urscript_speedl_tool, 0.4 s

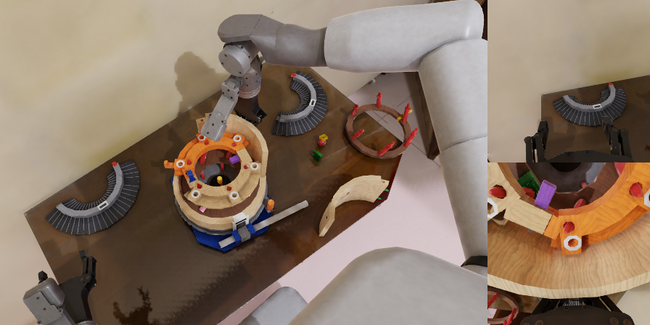R 13 714 509, 5 100 8, -83 0 55, 10. L -348 686 149, -50 25 83, 85 1 52, 72. Camera 901, 0 88 48, 100 0 0

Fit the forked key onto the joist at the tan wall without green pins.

speedl(in_tool([-0.005, 0.004, 0.002, -0.01, -0.01, 0.01]), a=5) # right
rq_move(167) # right
speedl(in_tool([0.000, 0.000, 0.000, 0.00, 0.00, 0.00]), a=5) # left
rq_move(0) # left
